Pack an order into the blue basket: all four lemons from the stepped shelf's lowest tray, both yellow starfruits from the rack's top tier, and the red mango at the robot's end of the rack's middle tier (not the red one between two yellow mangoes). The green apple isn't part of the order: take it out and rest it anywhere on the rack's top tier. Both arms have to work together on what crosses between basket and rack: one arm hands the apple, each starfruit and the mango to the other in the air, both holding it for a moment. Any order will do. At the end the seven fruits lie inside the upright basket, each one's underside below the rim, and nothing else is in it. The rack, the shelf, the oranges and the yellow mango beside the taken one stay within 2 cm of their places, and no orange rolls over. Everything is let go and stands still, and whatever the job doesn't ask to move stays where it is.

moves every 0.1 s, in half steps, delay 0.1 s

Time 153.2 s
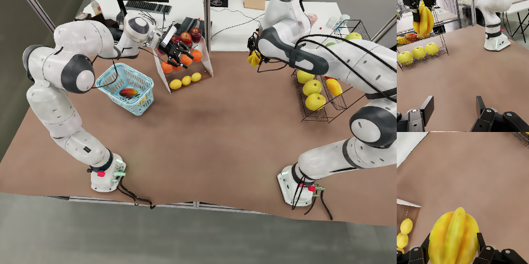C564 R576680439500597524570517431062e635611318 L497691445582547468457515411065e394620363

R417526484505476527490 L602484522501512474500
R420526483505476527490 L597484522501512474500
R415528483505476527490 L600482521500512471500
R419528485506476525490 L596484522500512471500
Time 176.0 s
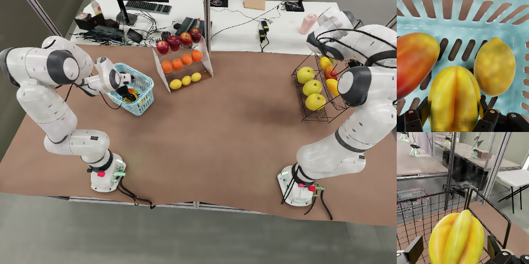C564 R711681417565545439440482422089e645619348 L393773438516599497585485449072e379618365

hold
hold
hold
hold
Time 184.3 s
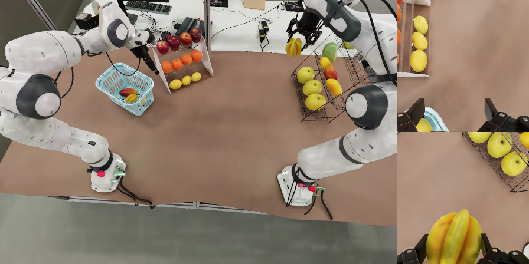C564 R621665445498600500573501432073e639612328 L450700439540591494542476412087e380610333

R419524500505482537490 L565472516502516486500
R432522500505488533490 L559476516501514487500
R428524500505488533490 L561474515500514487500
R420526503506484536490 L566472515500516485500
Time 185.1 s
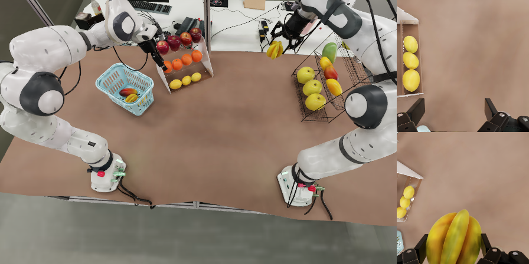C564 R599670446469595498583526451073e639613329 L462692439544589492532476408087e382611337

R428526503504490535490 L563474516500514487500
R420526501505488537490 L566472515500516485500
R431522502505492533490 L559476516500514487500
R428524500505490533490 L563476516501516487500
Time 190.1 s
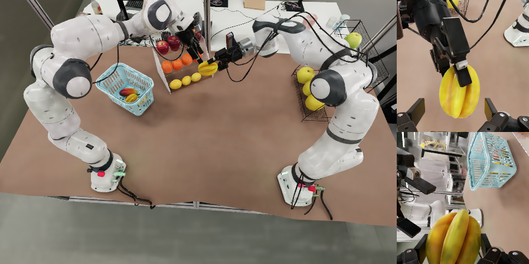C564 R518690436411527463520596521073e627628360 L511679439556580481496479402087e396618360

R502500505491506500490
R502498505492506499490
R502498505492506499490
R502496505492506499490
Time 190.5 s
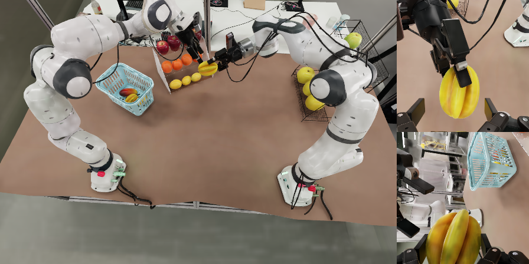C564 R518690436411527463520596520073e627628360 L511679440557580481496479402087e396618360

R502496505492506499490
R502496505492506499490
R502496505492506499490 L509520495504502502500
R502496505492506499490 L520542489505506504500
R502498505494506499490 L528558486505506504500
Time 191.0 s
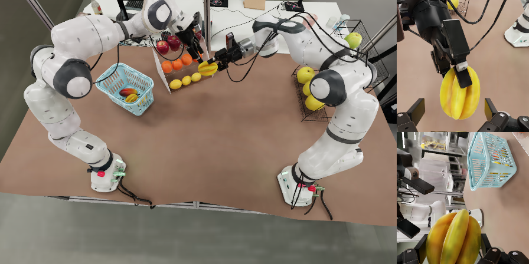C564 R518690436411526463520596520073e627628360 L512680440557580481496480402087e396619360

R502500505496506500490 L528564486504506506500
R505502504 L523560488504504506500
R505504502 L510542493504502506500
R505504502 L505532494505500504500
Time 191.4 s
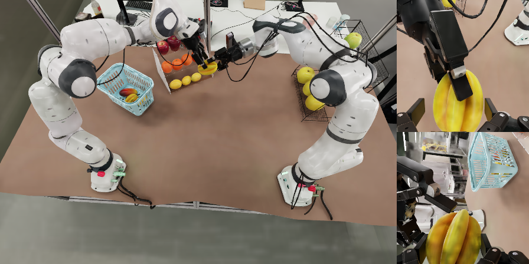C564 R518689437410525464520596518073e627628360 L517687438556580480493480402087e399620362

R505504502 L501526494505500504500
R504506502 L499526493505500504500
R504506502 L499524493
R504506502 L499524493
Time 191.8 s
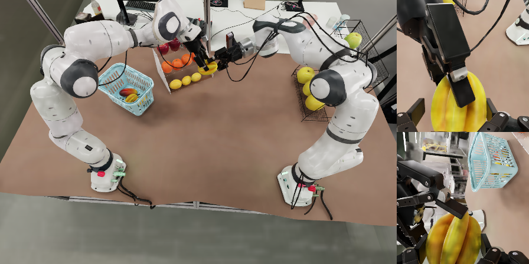C564 R518689437410525464520596517073e627628360 L519690437557580480494480402087e400621363

R504506500 L501524492
R504506500 L501526492
R504506500 L501524492
R504506500 L496520494
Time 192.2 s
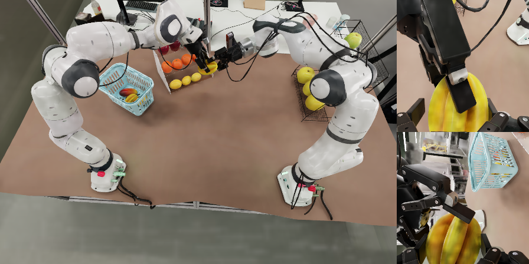C564 R518689437410525464520596517073e627628360 L521692437557580480494481402087e401621363

R504506500 L494514495
R504506500 L491510496
R504502500 L491510496
L491510496
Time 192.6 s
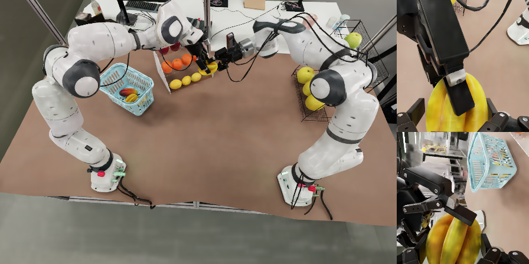C564 R518690437410525465520597516073e627628360 L521693437557580480494480402087e401622364

R501498498 L491510496
R501496498 L491510496
R500496496 L491510496
R500496496 L491508496
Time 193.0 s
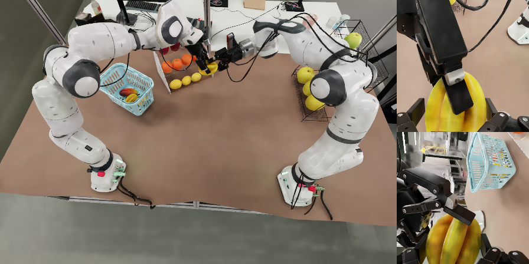C564 R518690437410525465520597516073e627628360 L521694437556581481494481402087e401622364

R500496496 L490504498
R500496496 L492500499
R500496496 L492496499
R500496496 L494496499
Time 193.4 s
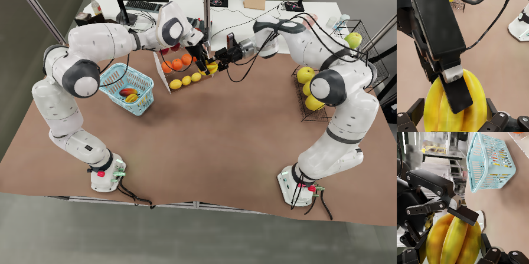C564 R518690437410525465520597516073e627628360 L521695436555581481493482402087e401622364

R500496496 L495496498
L497496497
L497494497
L497494497
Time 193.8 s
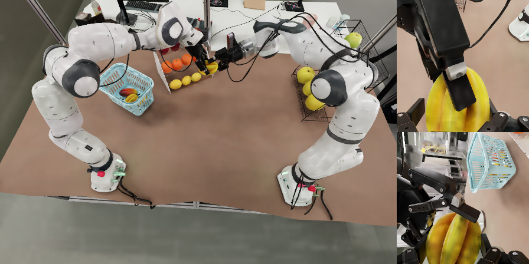C564 R518690437410525465521596517073e627627360 L520695437555581481493482402087e401622364

L497494497
L496494498
L496494498
L496494498
L496496498499500502460
L497496497499500502460
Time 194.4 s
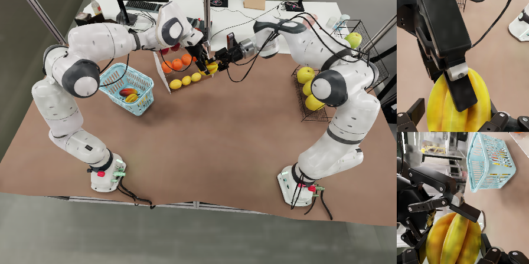C564 R518690437410526466521596517073e627627359 L520695437555581481493482402086e401622364

L497496497497500501460
R497498497 L496498498497498501460
R497498497 L496498498497498501460
R497498497 L496498498497498501460
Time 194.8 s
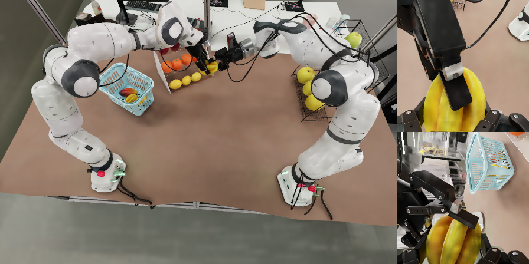C564 R519690437409526466521596517073e627627359 L520695436555582481493482402075e401622364

R497498497 L496498498
R497498497 L496498498
R497498497 L496498498
R497498497
R499498497
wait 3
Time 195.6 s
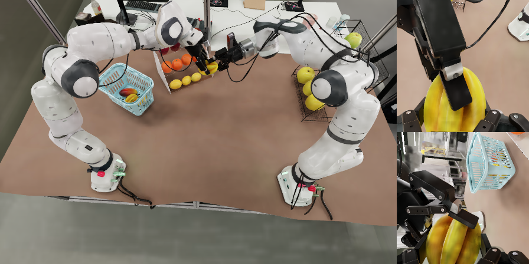C564 R518690437409526466521596516073e627627359 L520695436555582481493482402075e401621363

hold
R500500500500498500516
R500500500500498500516
R500500500500498500516
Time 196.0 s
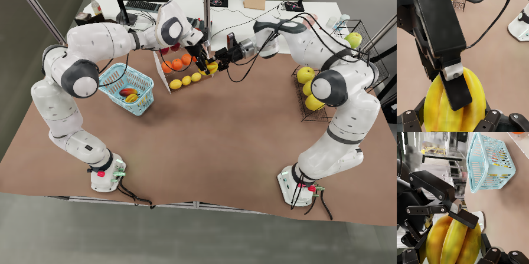C564 R518690437409525466521596516076e627627359 L520694436555582481494481402075e401621363

R501502503501498498510
R503504508 L506500496
R503504508 L507500494
R503504508 L509500495
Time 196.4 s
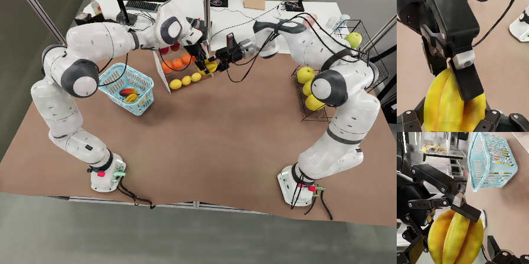C564 R518689436410525465520597516089e627627359 L519695437554582481495481402075e400621363

R503504508 L509500495
R503504508 L509500495
R503504508 L509500495
R503506508 L509500495
R503506508 L509500495
R513506510 L506500496
R521504512 L504500500
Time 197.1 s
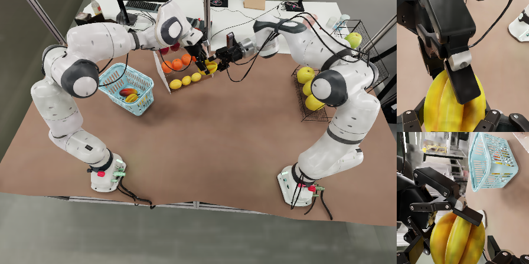C564 R518689436410525465520597516089e627627359 L520695436554582481495481402075e401621363

R530502516 L482478510
R538498517 L460456515
R534498513 L458454516
R532496512 L434462514503496503490
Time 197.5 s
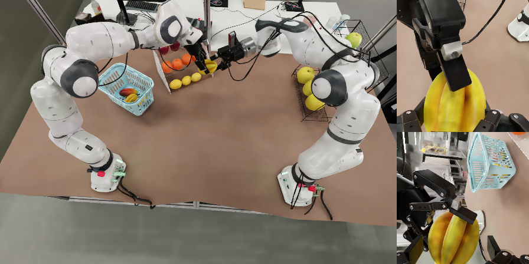C564 R521688438410525465520596517089e628627360 L518693436554582480495480402075e400621363

R529496509 L418480507504494506490
R529496509 L403494502505492509490
R525498507 L414502496503492508490
R528498506 L407508493505492509490
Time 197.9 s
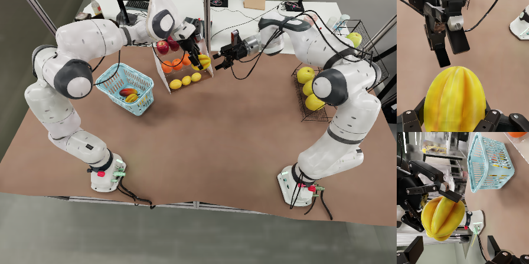C564 R524688440410525465520596517089e629627360 L509689439553583483498481402075e396618359

R530496507 L401512490504492511490
R532496506 L392514491504490511490
R528496506 L409512492505494509490
R529494504 L405512492505494509490
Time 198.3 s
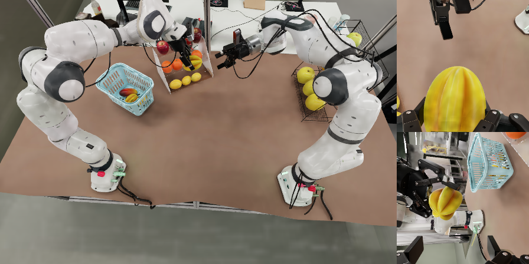C564 R527687441410525465520596517089e630627360 L496691439550585486505481402075e392615353

R531494503 L401514490505494509490
R533494504 L392518491506492511490
R530494502 L409514492505494509490
R532494502 L407514491505494509490
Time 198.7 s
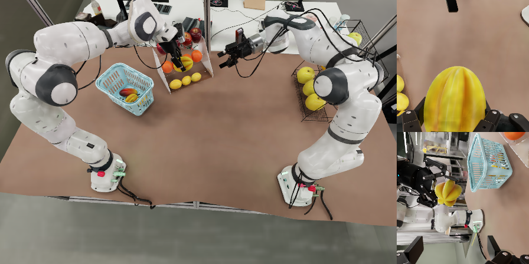C564 R530687442410525465520597517089e631627360 L485693439548587488510481402075e388613348

R533492500 L404516489505494509490
R536492499 L395520490506494511490
R531492499 L412514491505496509490
R534490498 L410514490506496507490
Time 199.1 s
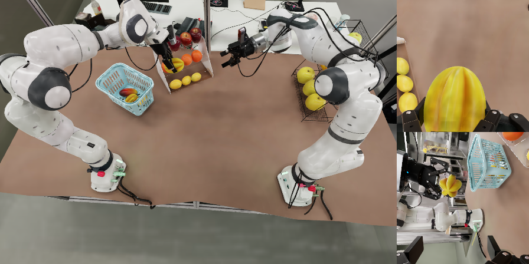C564 R533686443410525465520597517089e632627360 L473695439544589491515482403075e385612343

R534490498 L408516489505494509490
R537490497 L398520489505494509490
R533492495 L415516490505496509490
R533492495 L413516489506496507490
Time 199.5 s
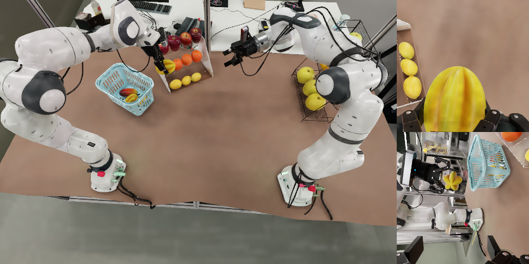C564 R537685443410525465520597517089e633627360 L461698439541591493519483403075e382611338

R536492494 L408516489505496509490
R537492495 L399520489505494509490
R534494493 L416516491506496507490
R534494493 L415516490505496509490
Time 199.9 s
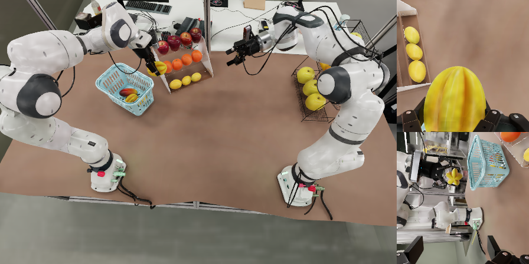C564 R540684444410525465520597517089e634626360 L450701439538592495524484404075e380610334

R536492494 L412516491505496509490
R538492493 L403520491505494509490
R534494493 L420516492506496507490
R535494492 L416516491506496507490
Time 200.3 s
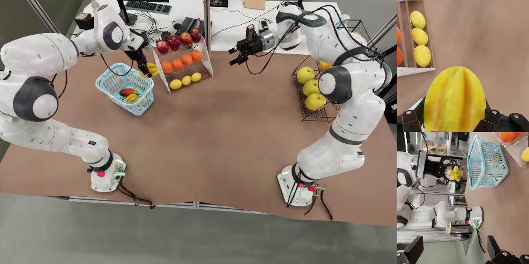C564 R544683444410525465520597517089e635626360 L438704438535594496528486405075e378610330

R535494492 L412516491505496509490
R537492491 L402518493505494509490
R533494491 L421514495506496507490
R535492492 L420514492506496507490
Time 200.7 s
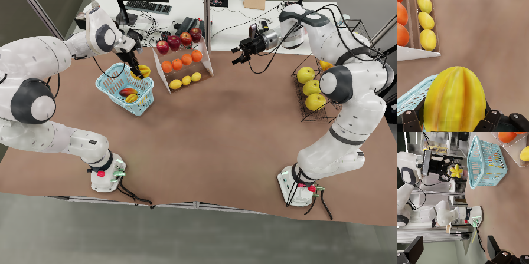C564 R547683445410525465520597517089e636626359 L426706438531595497533487406075e377610327

R535494492 L416516492505496509490
R537492491 L405518492507496510490
R533494491 L422514493506498507490
R535494492 L419514494506496507490
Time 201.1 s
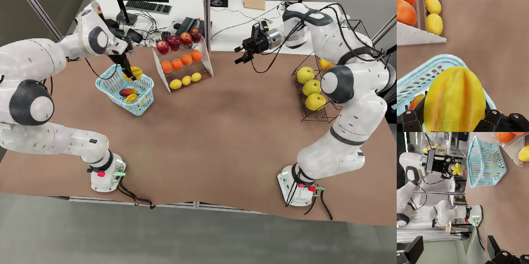C564 R551682445410525465520597517089e637625359 L414709437528596498537488408075e376610325

R535494492 L417516495505496509490
R537494491 L406518494507496510490
R532494493 L423514496507498508490
R533494491 L420514497507496508490
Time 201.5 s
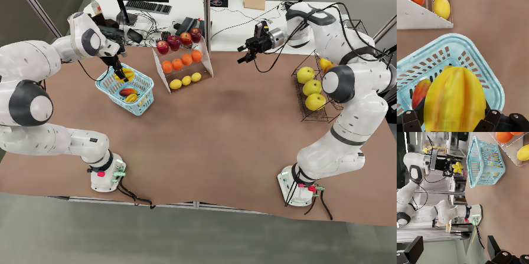C564 R554681445410525465520597516089e638625359 L402712437524597499541489409075e375611323

R535492492 L417514495507496510490
R536492492 L406516494506494511490
R532492493 L425512496507496510490
R532492493 L422512497507496508490
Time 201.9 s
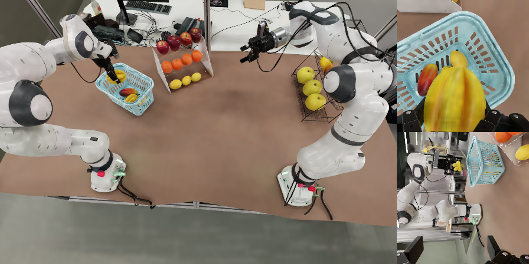C564 R558680445410525465520597516089e639625359 L390714436520598500545491411075e375611322

R532494493 L420514497507498510490
R532494493 L416514497507498510490
R531494494 L423512496505498509490
R527494493 L435510497506498507490
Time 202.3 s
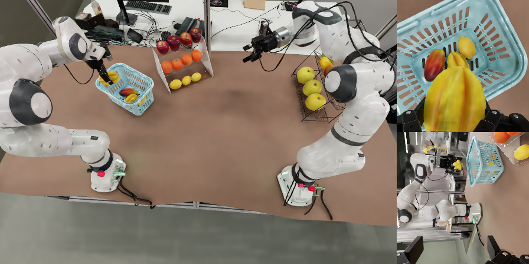C564 R561680445410525465520597516089e640625358 L379716435516599501549493413075e375611321

R525494494 L446508497506500507490
R520494494 L454506499506500507490
R519494493 L461506500506500505490
R519494493 L467506500506502505490
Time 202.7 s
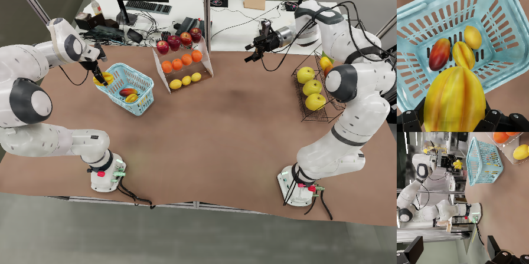C564 R563679446410525465520597516089e640625358 L372717435514599501551494414075e375611321

R519494493 L470504499505502504490
R518496495 L471504500505502504490
R516496494 L471504500505502504490
R516496494 L471504500505502504490
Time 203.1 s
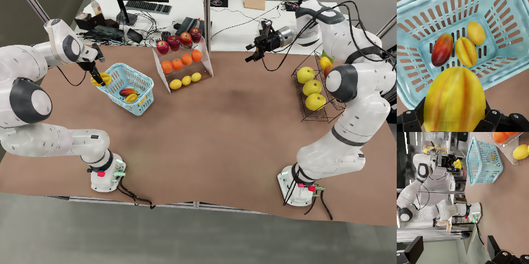C564 R564679446410525465520597516089e640625358 L368718434513599501553494415075e374611321

R514496493 L477504503505504504490
R514496493 L481504502505504504490
R513496495 L488504503505504502490
R513496495 L489504504505504502490
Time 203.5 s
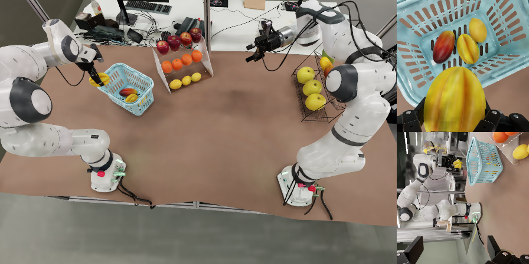C564 R564679445410525465521597516089e641624358 L366718434512599501553495415075e374611321

R511496496 L489504504505504502490
R509496495 L490502502505504502490
R507498494 L490502502505504502490
R504498495 L490502502505504502490
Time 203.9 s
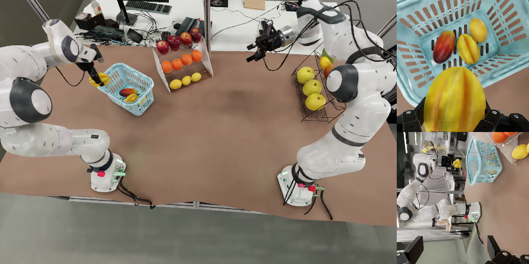C564 R565679445410525465521596516089e641624358 L366718434512599502553495415075e374611321

R504500495 L490502502505504502490
R504500495 L490502502505504502490
R504500495 L490502502504504502490
R503500497 L491500500
R503500497 L494500499
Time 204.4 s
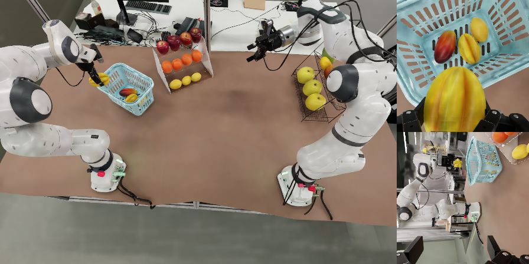C564 R565678445410526465521596516089e641624357 L366718435511599502553496415075e374611321

R503500497 L496498500
R503500497 L496498500
R503500497 L496498500
R502500496
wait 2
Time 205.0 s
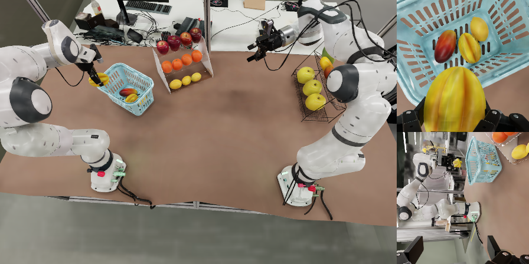C564 R566678445410526465521596516089e641624357 L365718435511599502552496415075e374611321

hold
hold
hold
hold
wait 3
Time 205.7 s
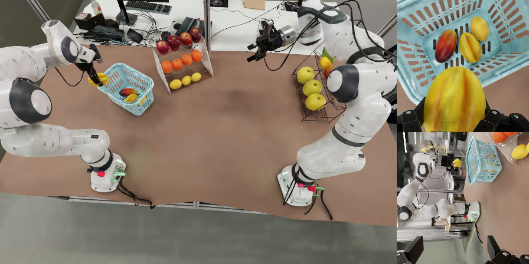C564 R566678445410526465521596517089e641624357 L365718435511599503552497414075e374611320

hold
hold
hold
hold
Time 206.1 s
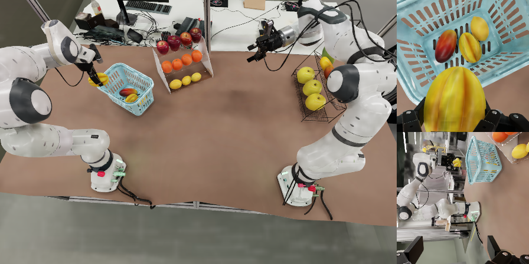C564 R566678445410526465521596517089e641624357 L365718435511599503552497414075e374611321

hold
L515520520500502504490
L529538537503502508490
L533540539501502507490
L542556548499500508490
L544564553498496510490
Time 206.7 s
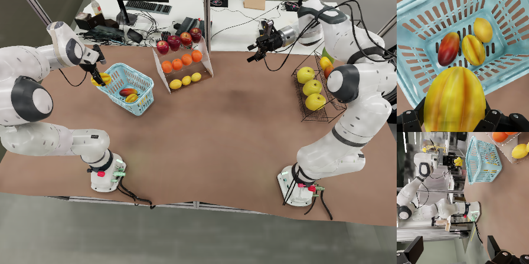C564 R566678445410526465521596517089e641624357 L367721438509599505549501413075e375611323

L548572559498496510490
L544584553498494510490
L536594547498494510490
L528596539498494510490
